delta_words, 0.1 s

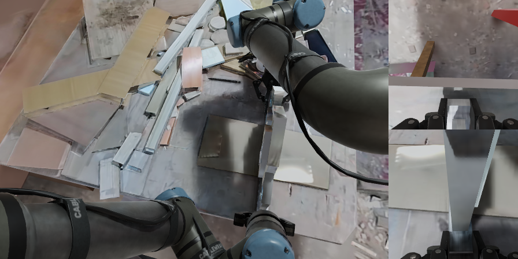R 146 733 465, -15 71 -69, -98 0 21, 29. L 79 737 145, 7 93 37, -98 0 21, 29. Camera 758, -11 87 49, 99 13 0

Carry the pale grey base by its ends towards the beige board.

R right 0 close 7 L right 0 tipaway 0 close 7
